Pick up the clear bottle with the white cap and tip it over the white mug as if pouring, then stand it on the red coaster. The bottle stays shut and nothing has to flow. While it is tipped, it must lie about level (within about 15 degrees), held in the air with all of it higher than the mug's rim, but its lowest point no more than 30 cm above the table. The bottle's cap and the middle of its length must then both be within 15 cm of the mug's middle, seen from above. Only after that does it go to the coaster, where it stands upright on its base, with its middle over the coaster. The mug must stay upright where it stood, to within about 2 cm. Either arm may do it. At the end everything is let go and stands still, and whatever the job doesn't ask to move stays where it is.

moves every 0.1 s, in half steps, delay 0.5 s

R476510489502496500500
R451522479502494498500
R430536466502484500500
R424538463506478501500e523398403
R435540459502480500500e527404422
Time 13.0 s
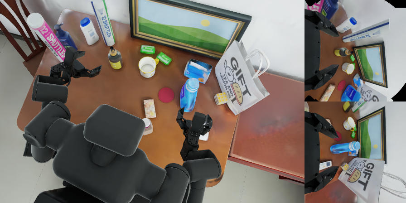C575 R553774316523559577595502470108e529755190 L432773381553558562575502434108e384763271

R432546456500478502500
R435536461506476499500
R435538459504478501500
R435540459503480503500
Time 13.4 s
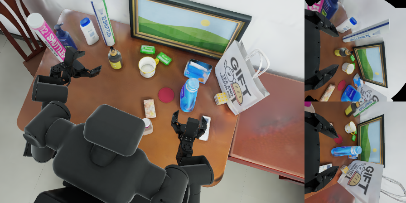C575 R545776313519554582597501477108e529747180 L432773381553558562575502434108e384763271

R436536463506478501500
R439538462506480501500
R440534464506480501500
R436536465506478501500e518490502
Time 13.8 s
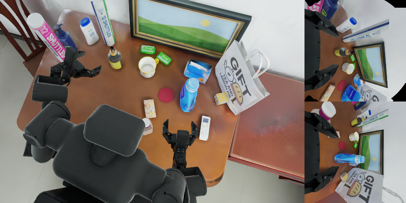C575 R531782306505549587600500494108e534729168 L432773381553558562575502434108e384763271

R441532471506478501500
R438534474508478502500
R443528481508480502500
R451528483505484503500
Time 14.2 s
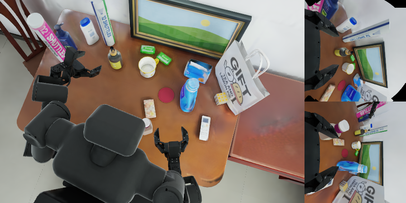C575 R519788300492543590600500509108e536723165 L432773381553558562575502434108e384763271

R465518490506488501500
R471516492504494501500
R474512496502496500500
R476510497
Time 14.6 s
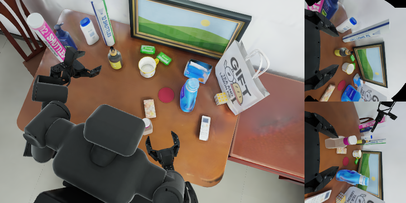C575 R507794294477538590597500524108e538723166 L432773381553558562575502434108e384763271

R482508498
R486508497502498500500
R488504499
R488506499
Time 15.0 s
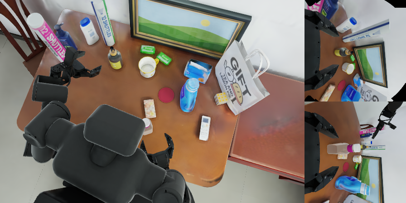C575 R501798292472535589595500530108e537726167 L432773381553558562575502434108e384763271

R486506499500498502500
R488504499
R492502500
hold
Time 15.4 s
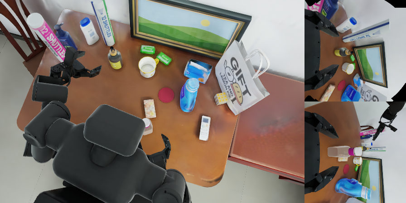C575 R498799292471535589595500531108e536728167 L432773381553558562575502434108e384763271

hold
hold
hold
R493514521
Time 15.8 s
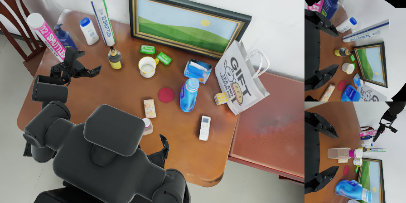C575 R496800291470535589595501532108e535729168 L432773381553558562575502434108e384763271

R489528543
R492516535
R493510533
R489516532
R490514535
R492512529
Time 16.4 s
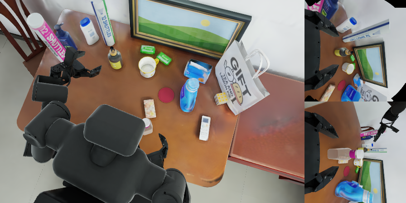C575 R494803295470535588595501532108e533732169 L432773381553558562575502434108e384763271

R494508519
R495506515
R495506513
R495504513
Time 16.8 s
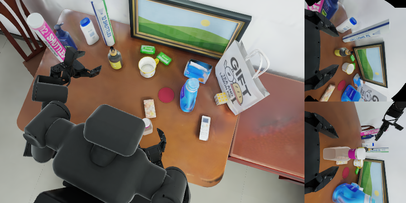C575 R493806301470535589595501532108e530739173 L432773381553558562575502434108e384763271

R495504513
R495504513
R495504511
R496504509
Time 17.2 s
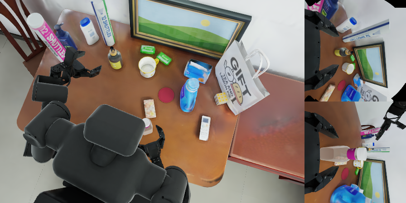C575 R491808305470535589595501532108e528742175 L432773381553558562575502434108e384763271

R497502505502498500460
R500500502502498500460
R500500500500500500460
R500500500500500500460
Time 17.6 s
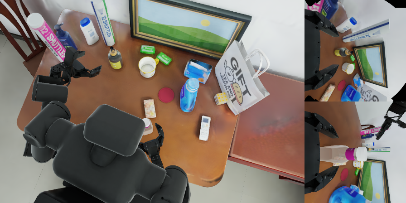C575 R491808307470535589595501532108e527744177 L432773381553558562575502434108e384763271

R500500500500500500460
R500500500500500500460
R500500500500500500460
R500500500500500500460
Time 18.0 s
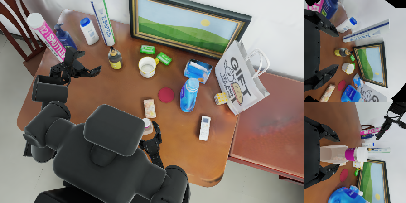C575 R490809308469534589595500533079e527745177 L432773381553558562575502434108e384763271

R500500500500500500460
hold
hold
hold
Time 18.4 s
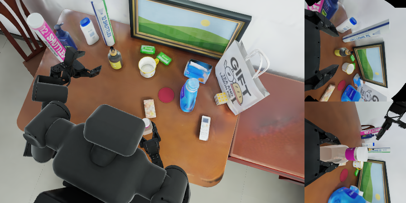C575 R490809308469534589595500533059e527745177 L432773381553558562575502434108e384763271

hold
R500466500
R502434502
R512412529504506501490
R521410554504512501490
R525428565506512501490
R526448569506512501490
R526464567504512501490
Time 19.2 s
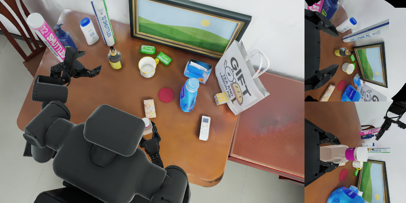C575 R490803308469535589594500533059e527744177 L432773381553558562575502434108e384763271

R514470546506508501490
R516478547508506492490
R522482558507504485490
R525476571508504483490
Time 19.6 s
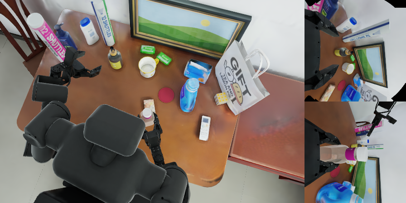C575 R495791319476534591597500526059e526746178 L432773381553558562575502434108e384763271

R525480573509504477490
R525484573510502474490
R521488564507500477490
R522490566507502477490
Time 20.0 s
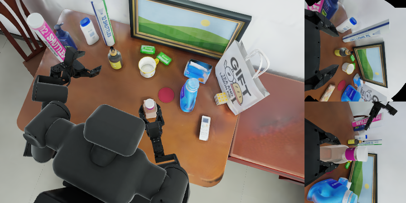C575 R498787328481531593598496521059e523752184 L432773381553558562575502434108e384763271

R523492571508502475490
R522492568508502475490e526522569
R524492569506502475490e530518570
R523496571506500473490
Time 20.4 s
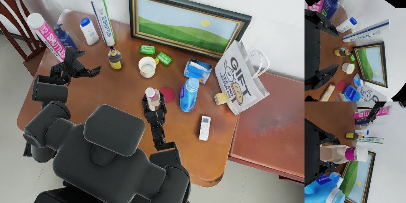C575 R503784343488529595595477519059e525760198 L432773381553558562575502434108e384763271

R524494567506502475490
R522494566504502474490
R521494570504502472490
R521494564505502477490
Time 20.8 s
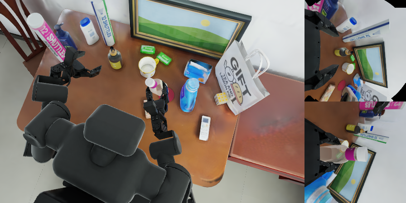C575 R507784355494527596591462516059e528765209 L432773381553558562575502434108e384763271

R521496562504502474490e524496569
R524498567503504468490e528492576
R519494555504502474490
R515496552503502476490
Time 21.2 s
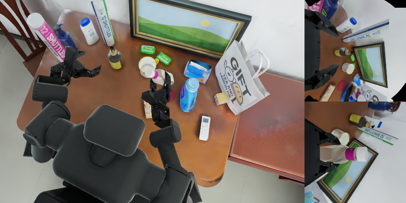C575 R513784370501525597580442514059e532767224 L432773381553558562575502434108e384763271

R517500553502502472490
R512496546501502476490
R512496538501504478490
R511498533501504478490e512484546
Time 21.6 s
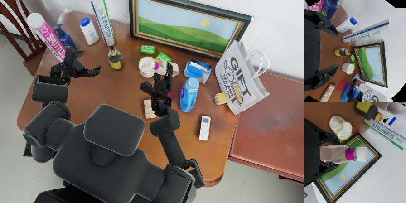C575 R517785381507523597570429512059e535766236 L432773381553558562575502434108e384763271

R508498528500502480490e517482543
R507494524500500484490
R506496520500500484490
R504498517500502484490
